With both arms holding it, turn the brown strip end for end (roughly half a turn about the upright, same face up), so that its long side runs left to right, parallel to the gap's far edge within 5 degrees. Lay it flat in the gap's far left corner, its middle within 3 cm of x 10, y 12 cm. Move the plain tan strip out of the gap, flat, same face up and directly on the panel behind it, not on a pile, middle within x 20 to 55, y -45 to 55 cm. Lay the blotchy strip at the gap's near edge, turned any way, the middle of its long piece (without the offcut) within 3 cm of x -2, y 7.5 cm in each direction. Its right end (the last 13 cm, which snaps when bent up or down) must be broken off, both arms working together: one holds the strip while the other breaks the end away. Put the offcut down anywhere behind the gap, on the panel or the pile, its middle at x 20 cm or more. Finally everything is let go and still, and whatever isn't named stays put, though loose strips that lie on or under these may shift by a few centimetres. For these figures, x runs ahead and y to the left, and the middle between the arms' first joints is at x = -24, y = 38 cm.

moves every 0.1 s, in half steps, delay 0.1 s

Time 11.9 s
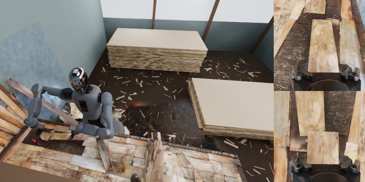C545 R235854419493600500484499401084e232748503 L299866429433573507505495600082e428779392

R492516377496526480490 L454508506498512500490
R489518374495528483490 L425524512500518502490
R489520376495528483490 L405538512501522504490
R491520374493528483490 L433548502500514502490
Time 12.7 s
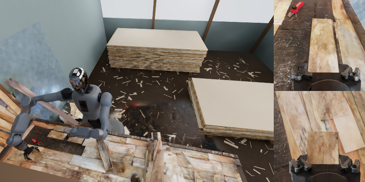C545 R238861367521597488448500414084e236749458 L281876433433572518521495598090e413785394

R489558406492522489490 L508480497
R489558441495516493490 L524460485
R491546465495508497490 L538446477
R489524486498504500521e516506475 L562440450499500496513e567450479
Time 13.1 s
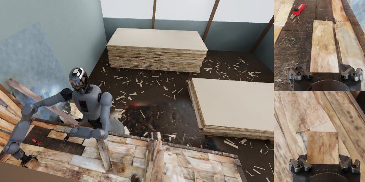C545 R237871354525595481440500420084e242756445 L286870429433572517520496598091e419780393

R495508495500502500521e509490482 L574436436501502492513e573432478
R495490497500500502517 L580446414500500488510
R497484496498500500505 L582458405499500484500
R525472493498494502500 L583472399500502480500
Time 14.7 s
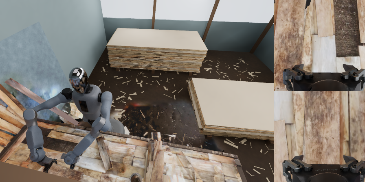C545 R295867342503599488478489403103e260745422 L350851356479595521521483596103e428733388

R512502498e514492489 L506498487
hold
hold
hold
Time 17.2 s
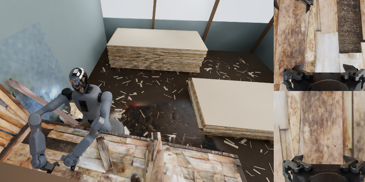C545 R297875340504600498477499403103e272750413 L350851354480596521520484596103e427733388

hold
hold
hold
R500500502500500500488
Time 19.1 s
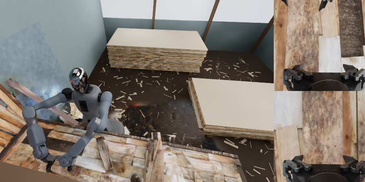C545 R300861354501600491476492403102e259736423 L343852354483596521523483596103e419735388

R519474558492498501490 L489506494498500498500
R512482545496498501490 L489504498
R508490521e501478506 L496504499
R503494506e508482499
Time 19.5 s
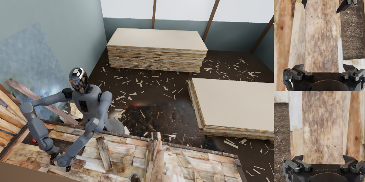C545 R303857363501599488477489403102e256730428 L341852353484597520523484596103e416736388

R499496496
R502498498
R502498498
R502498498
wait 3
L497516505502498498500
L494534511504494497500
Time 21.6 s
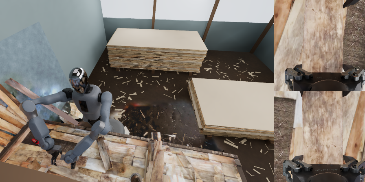C545 R304857362499599486500486401102e267717423 L342865364477596516497483598098e428744387

R509500515505466505490 L499504561501470506500e532468506
R512500512503466506490 L500504557501470506500
R510500512503466506490 L496504558501470506500
R511502516505466505490 L493506560503468506500e532500506
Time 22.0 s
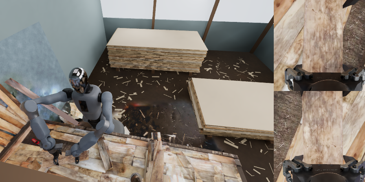C545 R306857363498599486525487404102e273714421 L342866374469595510474481595098e436742388

R509502517505464507490 L489504559503468508500e517490505
R511500514505464505490 L488504555501468508500
R511500516505462507490 L482502556501464508500
R508502519506460509490 L477504561503460508500e504514501
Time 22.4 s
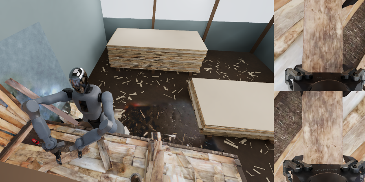C545 R309856363496599487551490414102e277712419 L339867384463593502451478584098e441744389

R510500519508456509490e523490492 L469502563504456509500e498524498
R508500519508452509490e517494495 L463502562504454509500
R510504523510452508490 L458502559504452509500
R511504524510450510490 L454502557506452509500
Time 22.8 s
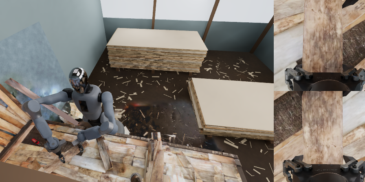C545 R312856364494599487578497437102e281711417 L332868395458590491426472562098e440752389

R508502523510450512490 L450498548506450509500
R506500521510450512490e513498494 L447496542506450511500e466588504
R506502523510452512490e501506496 L445494535506452511500e461594509
R505504526510452510490 L443496533508450511500
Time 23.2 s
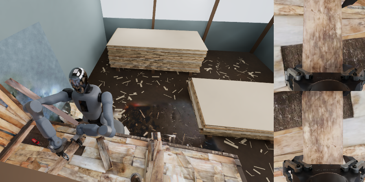C545 R315856366490599488595506470102e285711416 L322867402457587478412464530098e432767389

R504504524512450512490 L441494523508450511500
R502502522513452514490 L442492515508450511500
R501498518510456512490e503506495 L446490504508454509500e447590532
R497498519510458512490e489512498 L449490501508456509500e455594541
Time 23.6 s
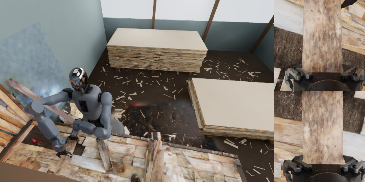C545 R318856367487598488599514507102e287712414 L310865404460585466410457496098e421780392

R498502521510470508490 L462496503507466507500
R495502519510480508490 L474498503505476505500
R492500514507490505490 L490500500502488502514e494542523
R492500514507498503490e492504501 L498502502502496500505e509548527
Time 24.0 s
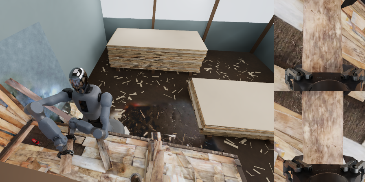C545 R319856368485598488595518525102e285714414 L304864404463585461414453479099e415791397

R488500514507502503490e490504502 L501504506
R489502516506502501490
R488502514
R489502516507502503490
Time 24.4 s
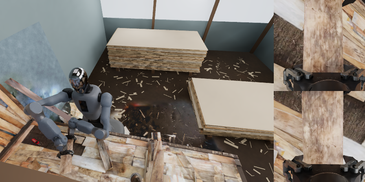C545 R319856368485598488595517524102e284715414 L304864404464585462414453478102e416796400

R492502512
R493500505
R494500503
R494500503
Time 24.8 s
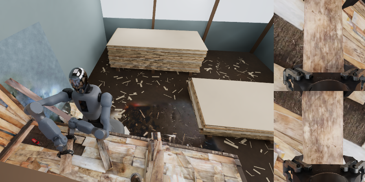C545 R318856370484598490595518524102e285714414 L304864404463585462414453478103e416796400

R496500503
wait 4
L498496500
L494492499
L501478506e504516511
L510464512e510518512
L537468524
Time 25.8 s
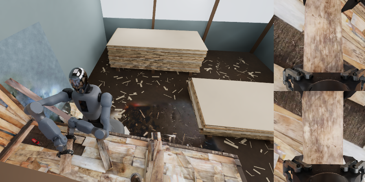C545 R317856370483598491595519524102e285714414 L306861405465586462414455477103e419797401

R506500499 L557472522501504506500
R506500499 L595478509503506508500e624518522
R506500499 L616476501506506509500e665522543
R504500499 L616476479510508512500
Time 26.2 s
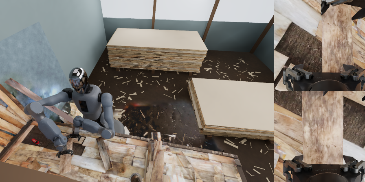C545 R317856370483598491595518525102e285714414 L325858406463586465414454477103e438798405

L600470457513510514500
L582470424512508510500
L563472411514510510500
L551474389514510508500
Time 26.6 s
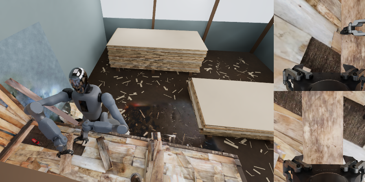C545 R318856370484598491595518525102e285714414 L343854396454587479416450479103e466793413

L547478378515508505500e535478516
L535478369515506505500e505496503
L533484368517506505500
L512486370517506505500
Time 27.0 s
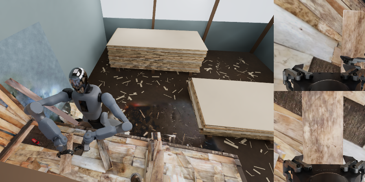C545 R318856370484598491595518525102e285714414 L351851374451587495415451480103e469789413

L496486370515506503500e429512456
L464492385514504499500e396520446
L438496396514502499500
L417496412510502498500
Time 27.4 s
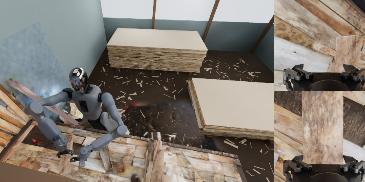C545 R318856370484598491595518524102e285714414 L345849353451587508414453479103e453789404

L415498416508500497500
L425502447e389496470
L444502463e418504487
L470502483
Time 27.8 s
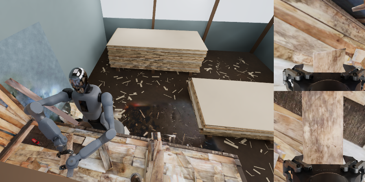C545 R318856370484598491595518524102e285714414 L331849341452587511413455478103e433787396

L487498494
L497494494
L495494497
L496496499
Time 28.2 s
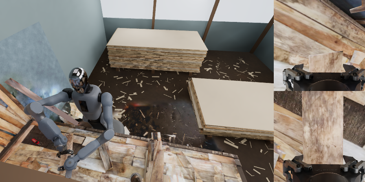C545 R318856370484598491595518524102e285714414 L330850340452587511413455478103e430787396

L496496499
L496498501
hold
hold
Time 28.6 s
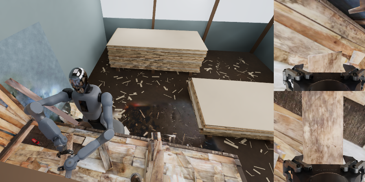C545 R318856370484598491595518524102e285714414 L329849340452587510414455478103e429788396

hold
L484514499500498498500
L471528497498496498500
L470540503
L481546506
Re486508503 L487534505
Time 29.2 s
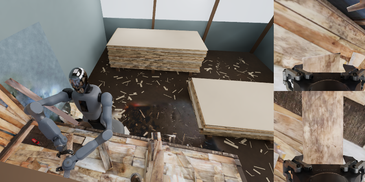C545 R318856370484598491595518524102e285714414 L323855340452587508414455477103e426789396

Re484510503 L494522503
L500510500500500498494
L502506502500500498494
R501500506502492500490 L510508508504492499490
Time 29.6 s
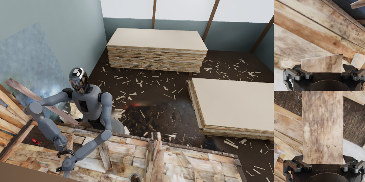C545 R317856370484598491595518524102e283715414 L322857340452588508414455477099e425791397

R502502512504484501490 L519510515506484501493e528532519
R507504525509470502490 L535516534511470502495e556556538
R508506533513458502490 L547522546513458504495
R511508539516452501490 L552524562515452503495
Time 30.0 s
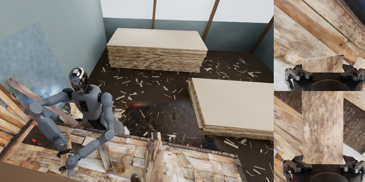C545 R318857373484598492588518545102e283715414 L329861346450587504421457456098e433799404

R510510541517448503490 L554522569515450503505
R510510543517448503490e524486496 L551522576513450504500e568576591
R508510545516448501490e536476495 L547520581513450504500e555576600
R504508544516448501490 L538516586515448503500
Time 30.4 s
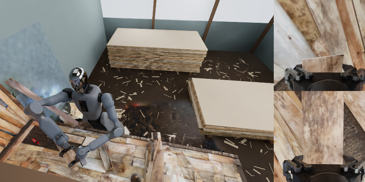C545 R319859380484599497564512576102e286714414 L339866359449586494445462425098e448811419

R506508542516448501490 L538512586514448501500
R507508539516452501490e548476493 L532510584513452502500
R507508537514454499490e560470493 L527508580512456500500e516544589
R501504526510466500490 L515502560508468501500e501536571
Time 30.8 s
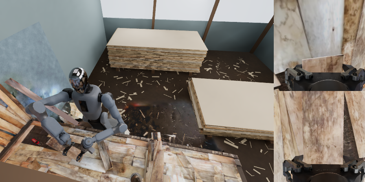C545 R321860386485599502533503594102e292711413 L347869375454587484476471407098e455820435

R500504524508476501490 L506500546506478501500
R500502510502488502490 L504498520502490502500
R499502504 L499496506
hold
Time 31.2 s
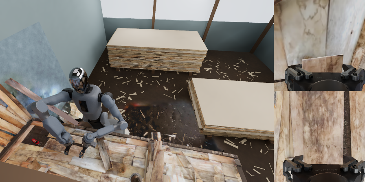C545 R321860389484599504523500597102e296709413 L347870381454587483485474405098e455823443

hold
hold
L517500495500500500514
L533504492500500500506
